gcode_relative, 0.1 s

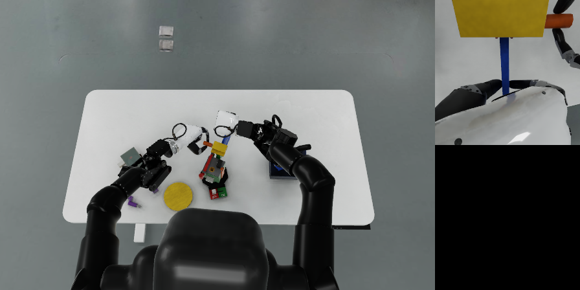R 543 -72 130, 18 -8 -98, 40 91 0, 6, tips -20 121 199, -21 156 219, -32 110 174, -53 115 167, -72 125 156. L 505 9 99, -13 -73 -67, 93 -33 18, 13, tips 30 117 189, 33 168 199, 39 126 149, 60 131 142, 82 135 135. Camera 15 -40 1221, 40 1 -92, -2 -100 -2

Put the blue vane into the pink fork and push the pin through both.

T1 G91 G1 X0.0 Y0.0 Z0.0 A0.0 B0.0 C0.0 S0.0
T2 G91 G1 X-1.0 Y-1.6 Z0.5 A0.0 B0.0 C0.0 S0.0
